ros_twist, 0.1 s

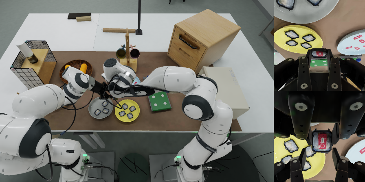R 388 116 114, -1 0 -100, 100 1 -1, 53. L 392 152 118, 1 -65 -76, 100 2 -1, 37. Camera -156 -12 1037, 53 -2 -85, -1 -100 2

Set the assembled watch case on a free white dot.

right_twist: {linear: {x: 0.000, y: 0.000, z: 0.000}, angular: {x: 0.00, y: 0.00, z: 0.00}}
right_gripper: {position: 0.052}
left_twist: {linear: {x: 0.000, y: 0.000, z: 0.000}, angular: {x: 0.00, y: 0.00, z: 0.00}}
left_gripper: {position: 0.000}
